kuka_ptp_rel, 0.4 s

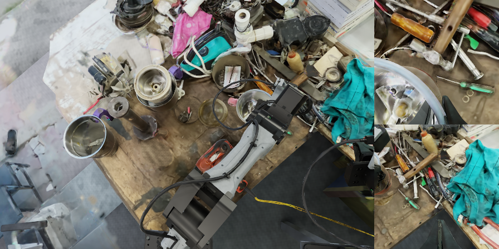R joints 2 49 45 -36 -3 -3, 282 -211 295, 77 9 -63, 11 -99 0, 0. L joints -38 119 87 -31 -12 -13, 414 -48 146, 48 -12 -87, -36 -93 -8, 9. Camera 165 67 937, 25 17 -95, 5 -99 -17

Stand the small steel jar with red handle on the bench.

L: PTP_REL {A1 0.15, A2 2.10, A3 -3.49, A4 5.83, A5 0.35, A6 0.25}
L: GRIP(0.0)
